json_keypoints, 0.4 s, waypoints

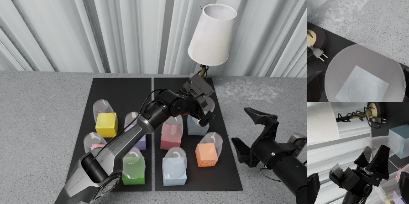R 273 -242 236, 91 27 -31, -35 10 -93, 99. L 412 -167 142, 40 -65 -64, -85 -52 0, 99. Camera -22 4 699, 63 1 -77, 1 -100 0
{"right": {"points": [163.4, -274.1, 273.1, 293.4, -247.6, 290.8, 252.0, -235.9, 180.2]}, "left": {"points": [364.5, -88.3, 219.7, 361.1, -197.6, 142.3, 463.3, -135.7, 142.4]}}

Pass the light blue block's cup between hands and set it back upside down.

{"right": {"points": [163.7, -273.7, 274.5, 294.1, -247.1, 291.2, 250.9, -235.4, 180.1]}, "left": {"points": [364.9, -86.1, 221.3, 360.8, -196.3, 145.1, 463.3, -135.3, 144.8]}}
